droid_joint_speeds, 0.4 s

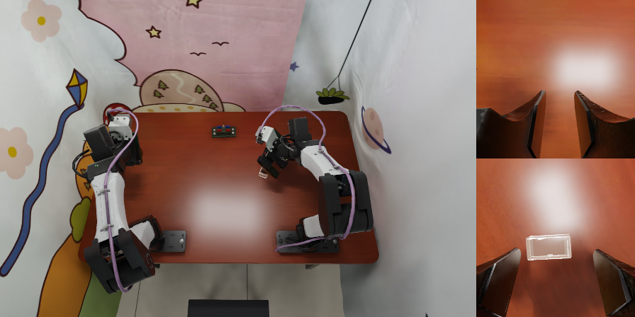R joints 8 81 41 -21 -37 -48, 276 -131 62, 30 65 -70, 91 -42 -1, 85. L joints 23 55 41 -28 18 16, 267 320 149, 76 0 -65, 0 -100 1, 33. Camera -179 -43 970, 46 2 -89, 1 -100 -2

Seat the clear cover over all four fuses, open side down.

[0.08, 0.04, -0.04, 0.03, 0.07, -0.03, 0.02, 0.00, 0.00, 0.00, 0.00, 0.00, 0.00, 0.63]
